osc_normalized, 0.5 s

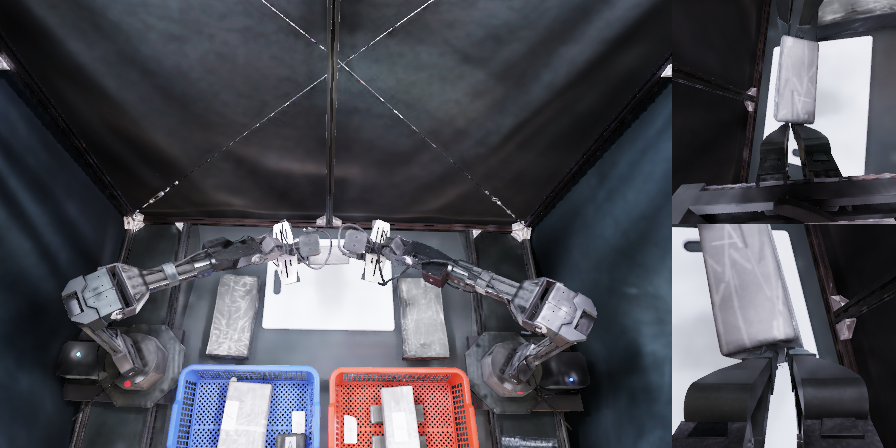R 277 -66 163, 33 56 -76, 94 -20 27, 0. L 268 61 143, 30 -52 -80, -95 -19 -24, 0. Camera -211 -1 1255, 46 -2 -89, 1 -100 3

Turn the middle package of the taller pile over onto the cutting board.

[-0.358, -0.003, -0.252, -0.028, 0.229, 0.149, 1.00, -0.361, 0.014, -0.254, 0.030, 0.239, -0.157, 0.98]
